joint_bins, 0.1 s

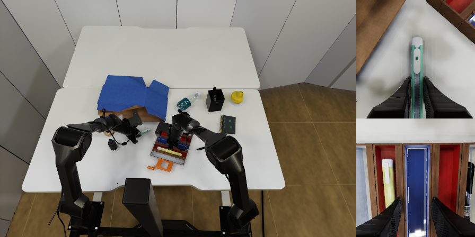R joints 35 123 -86 9 50 -44, 337 -26 39, 3 18 -98, 96 -27 -2, 38. L joints -12 115 -62 -46 27 88, 388 149 13, 26 -40 -88, -86 -50 -2, 14. Camera -144 -48 997, 54 0 -84, 4 -100 3

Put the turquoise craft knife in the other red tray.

126 124 127 128 131 128 96 128 128 128 128 128 128 0
